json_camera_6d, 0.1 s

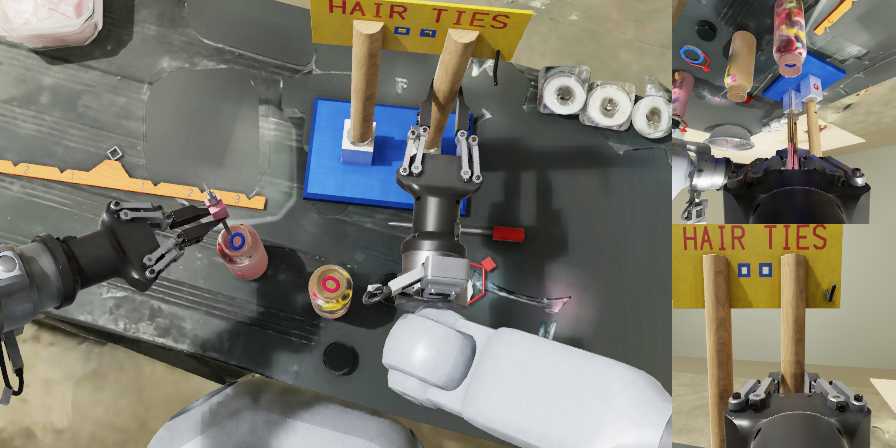R 121 -148 903, 10 -97 23, 99 10 -3, 28. L -128 -8 870, 74 -29 61, -49 -85 20, 11. Camera 1134, 0 -22 -98
{"right": {"position": [0.121, -0.148, 0.903], "rotation": [-0.006, -0.227, -0.974, 0.995, 0.097, -0.029], "gripper": 0.028}, "left": {"position": [-0.128, -0.008, 0.870], "rotation": [-0.455, 0.449, 0.769, -0.495, -0.845, 0.201], "gripper": 0.011}}

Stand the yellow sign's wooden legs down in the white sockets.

{"right": {"position": [0.119, -0.148, 0.909], "rotation": [0.005, -0.224, -0.974, 0.995, 0.098, -0.017], "gripper": 0.000}, "left": {"position": [-0.128, -0.008, 0.870], "rotation": [-0.455, 0.449, 0.769, -0.495, -0.845, 0.201], "gripper": 0.000}}
